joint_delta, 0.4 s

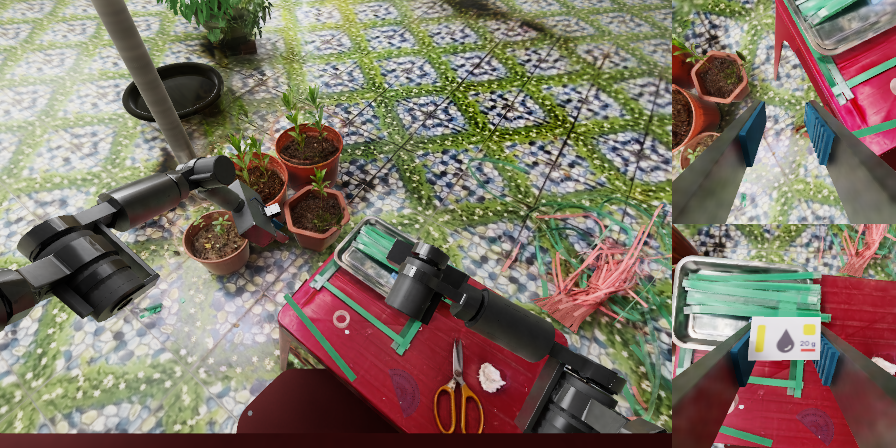R joints 130 -98 28 74 6 -102 -88, 397 -203 156, 36 -23 -91, -55 -83 -1, 39. L joints -142 -101 133 -16 -54 48 55, 543 146 120, 19 -42 -89, -91 -41 0, 35. Torso joints 16. Base. Camera 60 -1 815, 59 0 -81, 0 -100 0

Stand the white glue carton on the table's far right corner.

R500625446566552541593498 B500500500
